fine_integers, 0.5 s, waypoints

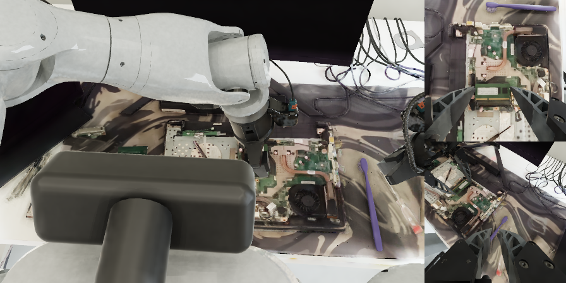R 360 -315 112, 38 32 -87, 64 -77 0, 16. L 405 -109 40, 1 -26 -97, -100 -4 0, 67. Camera -57 -48 778, 55 4 -83, 7 -100 0
36018,-31541,11243,-27092,-9768,-7100,1611,40546,-10910,4046,21278,-20374,2767,6652

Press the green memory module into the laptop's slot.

36095,-31486,11152,-27089,-9769,-7099,1630,40561,-11109,3046,21286,-20425,2747,5546
